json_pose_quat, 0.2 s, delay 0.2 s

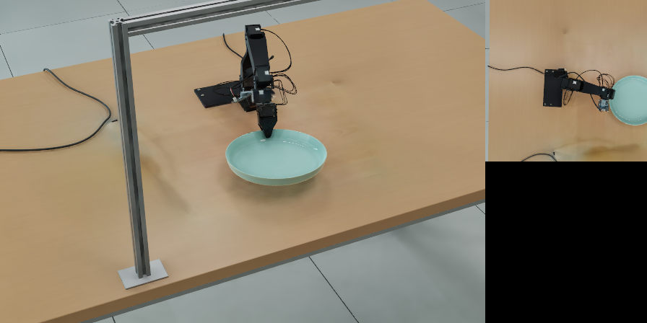R 159 -38 45, 45 -12 -89, 85 -23 47, 3. Camera 1295 -588 880, -75 33 -58, 40 92 0
{"arm": {"position": [0.159, -0.038, 0.045], "rotation": [0.189, 0.771, 0.591, 0.147], "gripper": 0.003}}

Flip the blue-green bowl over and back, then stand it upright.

{"arm": {"position": [0.166, -0.024, 0.067], "rotation": [0.189, 0.783, 0.563, 0.184], "gripper": 0.000}}
